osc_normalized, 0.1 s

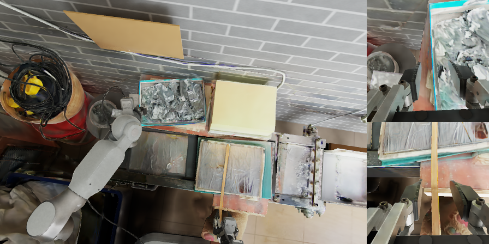R 327 -131 113, 54 5 -84, 2 -100 -5, 38. L 716 281 101, 46 9 -88, 19 -98 -1, 35. Camera 459 47 1253, 18 3 -98, 14 -99 0

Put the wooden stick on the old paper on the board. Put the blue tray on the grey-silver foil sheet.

[0.014, 0.003, -0.028, 0.000, 0.000, 0.000, 0.25, 0.010, 0.001, -0.025, 0.000, 0.000, 0.000, 0.31]
